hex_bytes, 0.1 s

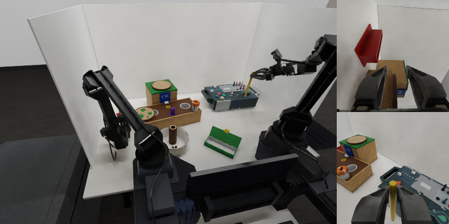R 476 377 867, -73 40 56, 61 0 79, 11. L -240 568 725, -13 0 99, -1 -100 0, 39. Camera 664, 0 59 81, 100 0 0

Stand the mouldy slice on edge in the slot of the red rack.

800800800800800800FFF8077F28197F480A80F6C6
